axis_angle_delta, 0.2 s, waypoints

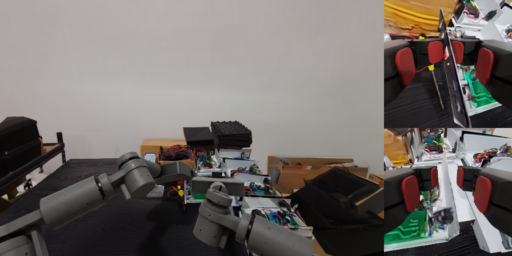R 890 -115 104, 89 -11 -45, -11 -99 3, 47. L 900 27 87, 73 -34 -59, -20 -94 29, 2. Base. Camera 116 1 586, 96 1 -28, 1 -100 3

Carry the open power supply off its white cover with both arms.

right position: 0.1 -0.2 0.0; rotation: 0.89 -0.42 -0.18 0.4; gripper: 4.4
left position: 0.0 0.0 0.0; rotation: -0.57 -0.78 -0.26 0.6; gripper: 0.1
base: 0.0 0.0 0.0
